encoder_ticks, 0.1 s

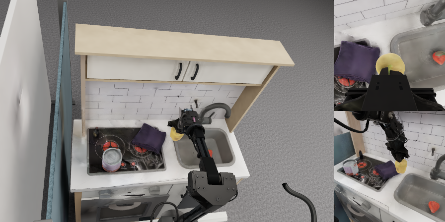R joints -9 -6 25 -3 49 7, 304 -75 187, 35 -11 -93, -28 -96 1, 2. Camera -191 261 948, 58 -31 -76, -21 -95 22
1949,1981,2329,2017,2605,2126,2

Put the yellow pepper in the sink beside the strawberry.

1846,1972,2350,2085,2587,1963,0
